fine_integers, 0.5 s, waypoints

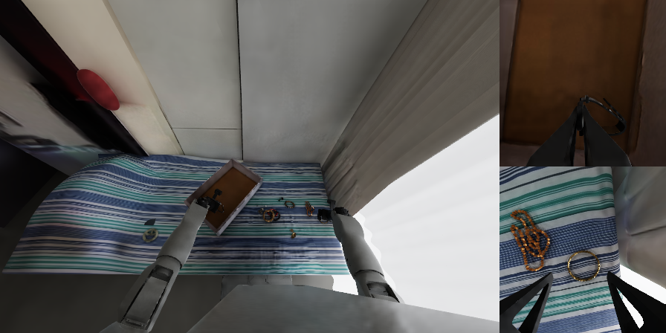R 473 -450 48, 25 -6 -97, -24 -97 0, 84. L 546 282 71, 36 -21 -91, -52 -85 -1, 8. Base. Camera 159 58 1041, 59 0 -81, 0 -100 0
47294,-45002,4822,30646,-3732,4060,8415,54606,28159,7053,28527,-8037,6334,825,0,0,0

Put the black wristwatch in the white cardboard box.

47253,-45523,1879,30634,-3736,4030,8422,54508,28160,4380,28533,-8019,6289,259,-21,-1,0
